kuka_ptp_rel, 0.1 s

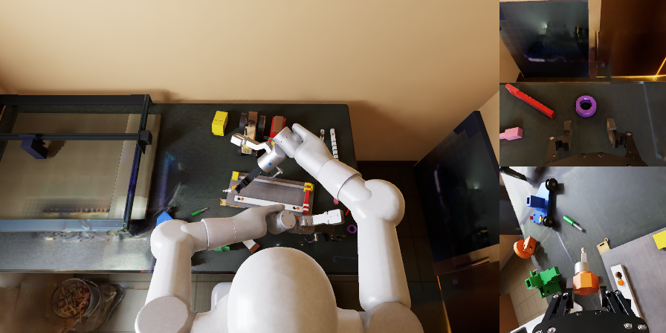R joints 83 5 -110 -43 90 52 54, 451 94 117, -32 64 -70, 67 -37 -64, 30. L joints -53 5 97 -74 -51 11 -10, 326 -264 40, 6 -86 -50, -100 -6 0, 46. Camera 36 52 1191, 42 0 -91, 0 -100 0

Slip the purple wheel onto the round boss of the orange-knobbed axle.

R: GRIP(0.0)
L: PTP_REL {A1 0.40, A2 -0.07, A3 -0.75, A4 0.20, A5 0.86, A6 0.40, A7 -0.43}
L: GRIP(47.9)
